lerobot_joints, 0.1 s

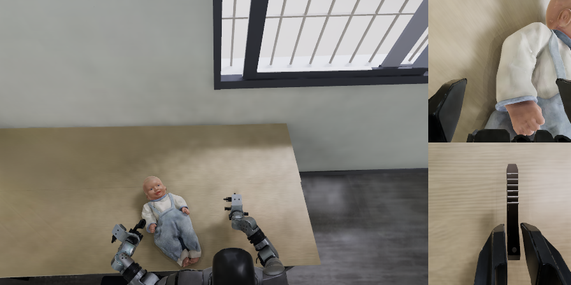R joints -41 -8 26 10 62 45 -58, 363 -40 48, 70 1 -72, 1 -100 0, 14. L joints -4 53 52 25 -87 72 17, 237 403 90, 72 2 -69, 58 -56 59, 77. Camera -82 45 1227, 57 2 -82, 1 -100 -1
{"right_j1.pos": -40.6, "right_j2.pos": -7.7, "right_j3.pos": 26.1, "right_j4.pos": 10.3, "right_j5.pos": 61.9, "right_j6.pos": 45.4, "right_j7.pos": -57.7, "right_grip.pos": 17, "left_j1.pos": -4.4, "left_j2.pos": 52.9, "left_j3.pos": 51.9, "left_j4.pos": 24.8, "left_j5.pos": -87.5, "left_j6.pos": 72.3, "left_j7.pos": 17.4, "left_grip.pos": 95}

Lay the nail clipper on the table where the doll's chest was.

{"right_j1.pos": -41.1, "right_j2.pos": -3.6, "right_j3.pos": 28.2, "right_j4.pos": 11.6, "right_j5.pos": 60.5, "right_j6.pos": 44.2, "right_j7.pos": -60.3, "right_grip.pos": 0, "left_j1.pos": -4.4, "left_j2.pos": 52.9, "left_j3.pos": 51.9, "left_j4.pos": 24.8, "left_j5.pos": -87.5, "left_j6.pos": 72.3, "left_j7.pos": 17.4, "left_grip.pos": 96}
